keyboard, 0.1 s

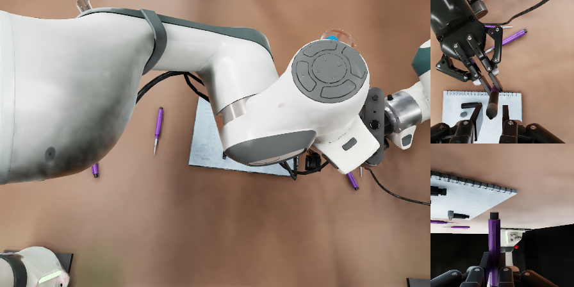R 250 640 211, -88 31 -36, 37 0 -93, 14. L 213 558 196, 29 95 11, -12 15 -98, 26. Camera 748, 0 94 33, 100 0 0

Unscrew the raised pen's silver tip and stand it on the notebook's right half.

R> x14 L> f2 x3
